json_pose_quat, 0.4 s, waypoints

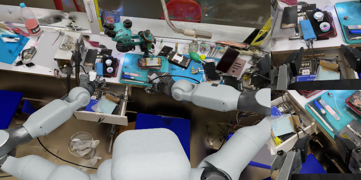R 560 -66 116, 53 45 -72, 65 -76 1, 49. L 609 216 126, 72 -15 -67, -21 -98 0, 69. Camera -38 30 1127, 49 -2 -87, -5 -100 0
{"right": {"position": [0.560, -0.066, 0.116], "rotation": [0.126, -0.869, -0.322, -0.353], "gripper": 0.049}, "left": {"position": [0.609, 0.216, 0.126], "rotation": [0.042, 0.910, -0.096, 0.401], "gripper": 0.069}}

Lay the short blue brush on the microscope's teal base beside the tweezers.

{"right": {"position": [0.554, -0.067, 0.118], "rotation": [0.128, -0.870, -0.319, -0.354], "gripper": 0.050}, "left": {"position": [0.608, 0.217, 0.126], "gripper": 0.070}}
